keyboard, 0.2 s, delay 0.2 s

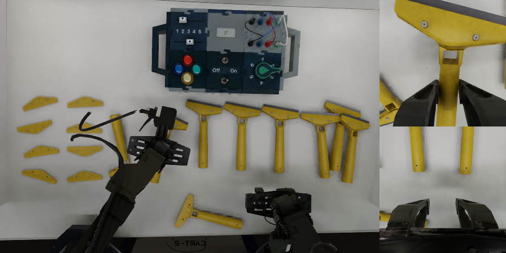R 204 762 -239, 0 100 -1, 100 0 -2, 44. L -81 798 -122, 1 100 0, 97 -1 -23, 22. Camera 875, -1 100 -8, 100 1 0

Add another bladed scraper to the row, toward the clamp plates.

L> d1 f9 w4 q2 x10
